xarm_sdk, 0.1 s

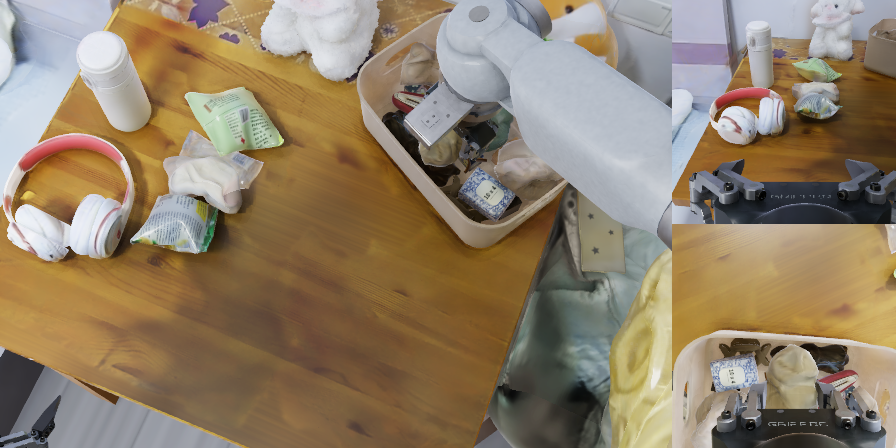R 640 -134 163, 17 2 -99, 69 72 13, 48. L 302 347 188, 79 -20 -58, -24 -97 0, 102. Camera 148 -17 1156, 35 2 -94, 5 -100 0
right.set_servo_cartesian([640.5, -133.6, 163.1, 172.3, 6.2, 135.3])
right.set_gripper_position(403)
left.set_servo_cartesian([301.6, 346.9, 188.2, 180.0, -54.8, -13.8])
left.set_gripper_position(849)

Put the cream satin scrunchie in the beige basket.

right.set_servo_cartesian([658.4, -152.4, 162.1, 172.3, 6.8, 133.5])
right.set_gripper_position(63)
left.set_gripper_position(850)
